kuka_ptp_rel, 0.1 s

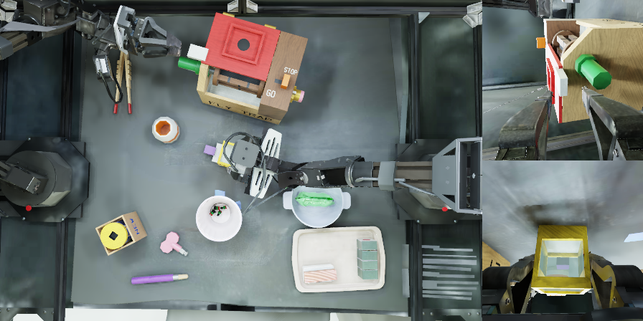R joints -3 15 34 -114 11 125, 55 13 36, 20 68 -70, -96 29 0, 52. L joints 69 17 28 94 -81 41, 269 134 173, -29 -94 -16, -1 17 -99, 30. Camera -8 -1 910, 6 0 -100, 1 -100 0

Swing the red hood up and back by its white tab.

R: GRIP(40.2)
L: PTP_REL {A1 0.15, A2 0.51, A3 -0.53, A4 0.09, A5 -0.21, A6 0.67}
